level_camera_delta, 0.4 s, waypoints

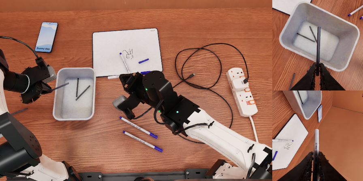R -42 691 305, -67 43 61, -48 -87 9, 8. L -300 746 285, 46 87 14, 41 -7 -91, 4. Camera 905, 0 93 35, 100 0 0

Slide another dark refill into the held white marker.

R534503496499497524493 L560476504505497501496
